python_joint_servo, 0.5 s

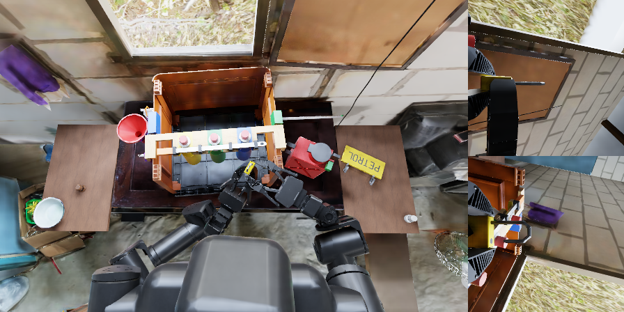R joints 30 -21 0 -149 -9 11 43, 317 -44 345, 52 85 3, 83 -51 23, 38. L joints -5 22 -55 -91 -15 -53 39, 323 -40 321, 61 -39 69, -52 -86 -3, 16. Camera 150 -1 1049, 28 1 -96, 0 -100 -1
right.servo_j([0.530, -0.370, -0.002, -2.602, -0.154, 0.187, 0.747])
right.gripper.move(0.038)
left.servo_j([-0.092, 0.375, -0.967, -1.588, -0.270, -0.932, 0.683])
left.gripper.move(0.016)

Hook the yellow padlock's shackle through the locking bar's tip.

right.servo_j([0.603, -0.402, -0.074, -2.604, -0.209, 0.122, 0.752])
right.gripper.move(0.050)
left.servo_j([-0.092, 0.374, -0.967, -1.585, -0.269, -0.931, 0.683])
left.gripper.move(0.000)
